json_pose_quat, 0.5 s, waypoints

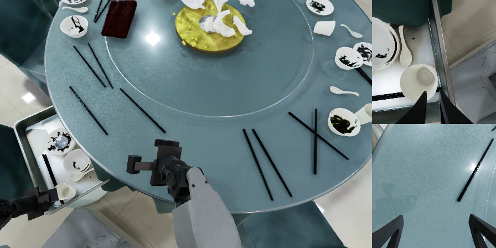R 527 -78 111, 16 56 -81, 80 40 44, 80. L 207 215 -170, 39 -11 -91, -56 -82 -14, 16. Camera 421 -213 737, 36 19 -91, 57 -82 5
{"right": {"position": [0.527, -0.078, 0.111], "rotation": [0.066, -0.458, -0.835, -0.299], "gripper": 0.080}, "left": {"position": [0.207, 0.215, -0.170], "rotation": [0.006, -0.930, 0.302, -0.208], "gripper": 0.016}}

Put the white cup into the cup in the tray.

{"right": {"gripper": 0.082}, "left": {"position": [0.233, 0.211, -0.104], "rotation": [-0.002, -0.931, 0.288, -0.224], "gripper": 0.024}}
